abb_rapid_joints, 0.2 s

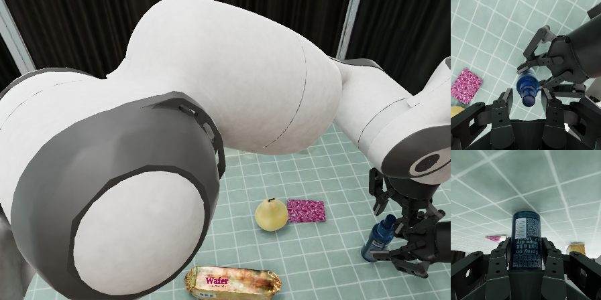R joints -19 23 -11 -142 72 117 -29, 406 -296 50, 27 77 -57, -95 33 -1, 38. L joints -25 37 -33 -95 23 125 -57, 411 -289 148, 0 0 -100, -81 -59 0, 39. Camera 36 5 755, 67 2 -74, 0 -100 -2
T_ROB_R: MoveAbsJ [-18.6,22.7,-11.3,-142.0,72.3,117.0,-28.8], vmax, fine, tool0;
T_ROB_R: g_MoveTo 37.8;
T_ROB_L: MoveAbsJ [-25.5,36.8,-32.6,-95.2,23.0,124.9,-57.2], vmax, fine, tool0;
T_ROB_L: g_MoveTo 39.0;

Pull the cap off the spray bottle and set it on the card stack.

T_ROB_R: g_MoveTo 14.7;
T_ROB_L: MoveAbsJ [-25.4,36.5,-32.6,-95.4,23.0,125.0,-57.4], vmax, fine, tool0;
T_ROB_L: g_MoveTo 0.0;
